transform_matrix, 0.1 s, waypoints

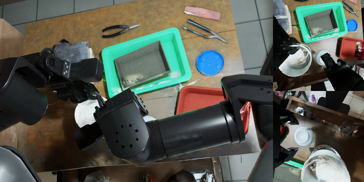R 281 -54 79, 0 0 -100, 93 37 0, 75. L 379 66 123, -8 -25 -97, -99 13 5, 5. Camera 119 -219 848, 33 20 -92, -7 -97 -23
right matrix: -0.372 0.928 0.004 0.281 0.928 0.372 0.001 -0.054 0.000 0.004 -1.000 0.079; gripper: 0.075
left matrix: -0.114 -0.990 -0.078 0.379 -0.960 0.130 -0.248 0.066 0.256 0.046 -0.966 0.123; gripper: 0.005

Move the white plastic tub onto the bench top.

right matrix: -0.371 0.929 0.006 0.281 0.929 0.371 0.005 -0.055 0.002 0.008 -1.000 0.079; gripper: 0.074
left matrix: -0.112 -0.991 -0.075 0.380 -0.960 0.127 -0.249 0.067 0.256 0.044 -0.966 0.117; gripper: 0.000
